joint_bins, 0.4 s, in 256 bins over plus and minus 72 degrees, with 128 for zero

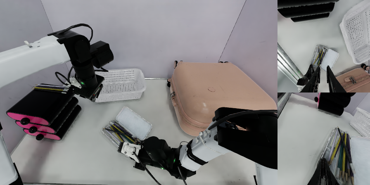R joints 71 121 45 47 5 -18, 171 52 26, 37 80 -48, 92 -24 31, 0. L joints -40 108 111 -88 -10 -111, 296 191 230, 19 7 -98, 93 -33 16, 14. Camera -88 6 601, 75 0 -66, 2 -100 2

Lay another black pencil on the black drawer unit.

128 128 128 128 128 128 0 122 139 104 155 132 125 36
